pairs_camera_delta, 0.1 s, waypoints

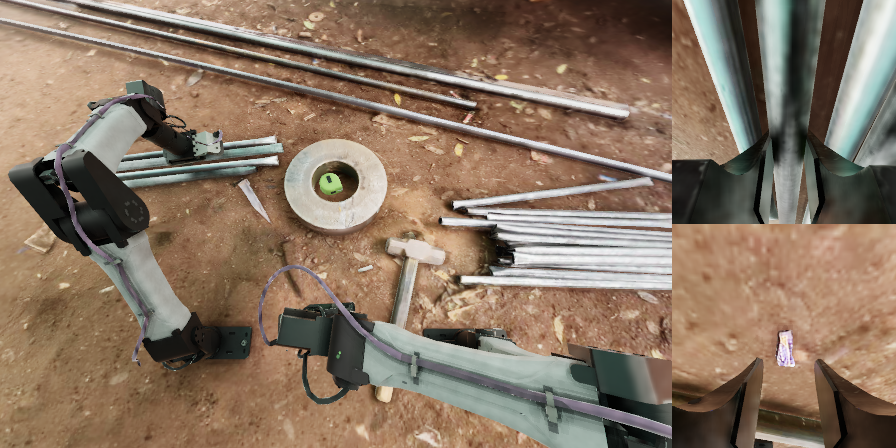R 15 236 527, -17 33 93, -4 -95 32, 42. L -463 -202 697, 1 8 100, 15 99 -9, 23. Camera 612, 0 -33 -94

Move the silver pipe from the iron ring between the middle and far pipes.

R: position x=+7 y=+0 z=+0 rotation rx=-0.1 ry=+2.0 rz=-0.6 grip=-1 | L: position x=-6 y=+2 z=-5 rotation rx=+0.0 ry=-0.2 rz=-0.4 grip=-23
